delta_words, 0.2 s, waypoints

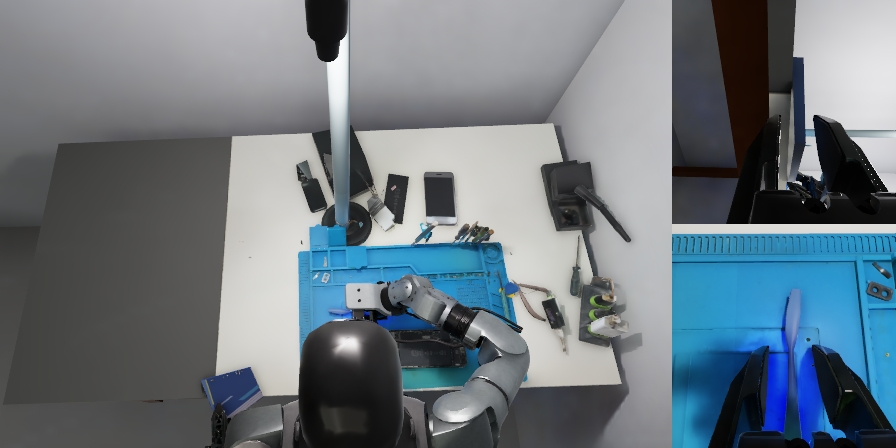R 34 1011 245, -63 78 -3, -2 2 100, 32. L -228 1022 53, -14 0 99, -1 -100 0, 24. Camera 1028, 0 92 40, 100 0 0

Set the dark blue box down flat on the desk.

R right 20 up 43 away 2 tipaway 0 open 1 L right 12 up 12 near 38 tipnear 8 cw 2 tipright 1 open 1
